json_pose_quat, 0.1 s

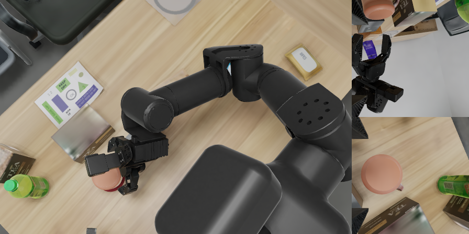R 315 81 116, 22 41 -89, 87 -50 -2, 107. L 239 214 204, 61 -78 11, -25 -6 97, 108. Camera 130 21 1109, 16 -17 -97, -74 -68 0
{"right": {"position": [0.315, 0.081, 0.116], "rotation": [0.127, -0.841, -0.485, -0.203], "gripper": 0.107}, "left": {"position": [0.239, 0.214, 0.204], "rotation": [0.670, 0.653, 0.141, 0.324], "gripper": 0.108}}

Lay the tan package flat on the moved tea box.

{"right": {"position": [0.324, 0.044, 0.138], "rotation": [0.119, -0.841, -0.484, -0.211], "gripper": 0.106}, "left": {"position": [0.240, 0.214, 0.204]}}
